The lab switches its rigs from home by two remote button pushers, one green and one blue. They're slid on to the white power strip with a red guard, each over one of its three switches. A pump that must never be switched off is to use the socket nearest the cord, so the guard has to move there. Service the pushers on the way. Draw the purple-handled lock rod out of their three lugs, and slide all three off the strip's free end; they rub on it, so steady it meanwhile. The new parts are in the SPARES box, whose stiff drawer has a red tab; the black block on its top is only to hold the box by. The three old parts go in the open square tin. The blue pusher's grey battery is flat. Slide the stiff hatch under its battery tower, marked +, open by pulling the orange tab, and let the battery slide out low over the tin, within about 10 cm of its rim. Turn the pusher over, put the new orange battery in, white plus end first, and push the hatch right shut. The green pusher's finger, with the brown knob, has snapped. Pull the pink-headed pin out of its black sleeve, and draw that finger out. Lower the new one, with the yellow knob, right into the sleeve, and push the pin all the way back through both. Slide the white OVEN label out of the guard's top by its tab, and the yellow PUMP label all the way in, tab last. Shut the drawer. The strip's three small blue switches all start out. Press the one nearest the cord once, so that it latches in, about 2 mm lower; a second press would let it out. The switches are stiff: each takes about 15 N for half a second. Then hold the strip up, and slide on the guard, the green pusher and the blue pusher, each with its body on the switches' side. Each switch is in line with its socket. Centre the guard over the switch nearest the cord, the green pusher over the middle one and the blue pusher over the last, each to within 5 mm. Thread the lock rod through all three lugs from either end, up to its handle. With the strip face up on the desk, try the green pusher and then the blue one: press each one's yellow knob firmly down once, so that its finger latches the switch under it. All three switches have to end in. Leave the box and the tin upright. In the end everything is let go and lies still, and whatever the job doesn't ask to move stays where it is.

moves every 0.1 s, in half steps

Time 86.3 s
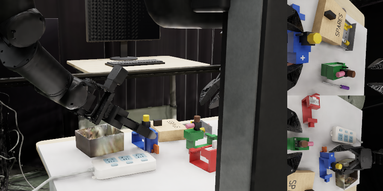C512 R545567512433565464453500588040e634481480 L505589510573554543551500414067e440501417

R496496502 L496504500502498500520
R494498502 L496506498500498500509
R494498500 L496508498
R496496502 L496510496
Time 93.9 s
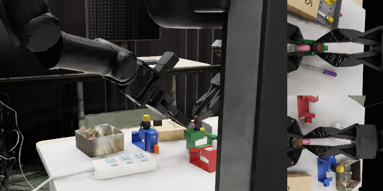C512 R537577510433564464453500588017e627489479 L534583507567565536547500412012e447503419

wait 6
L498498500
L496498500
L490498495
L485498493
L481498491
L479498488
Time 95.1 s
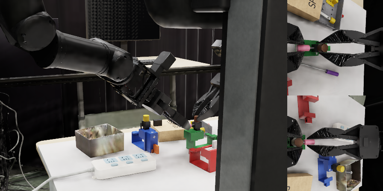C512 R537577510433564464453500588017e627489479 L531583506567565536547500412012e444503418

L477500488
R500500498 L477500488
R500492500 L481500491
R500484500 L485500491
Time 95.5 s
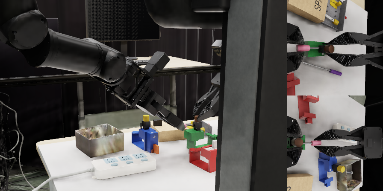C512 R538577510433565464453501588017e628489479 L528582504567564536547500412012e442502416

R498472500 L492500493
R496464500 L496502496
R496462500 L498502496
R496462500 L498502496
